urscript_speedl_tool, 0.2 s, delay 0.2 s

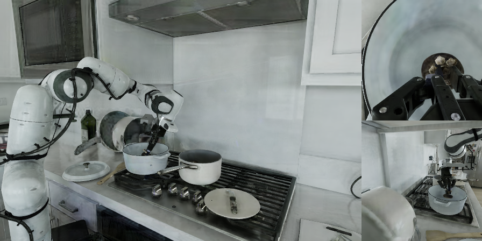R -172 353 1074, -47 88 5, 0 -6 100, 14. Camera 489, 0 17 99, 100 0 0

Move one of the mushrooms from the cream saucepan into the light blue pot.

speedl(in_tool([0.000, -0.002, 0.038, 0.02, 0.01, 0.00]), a=5)
rq_move(214)
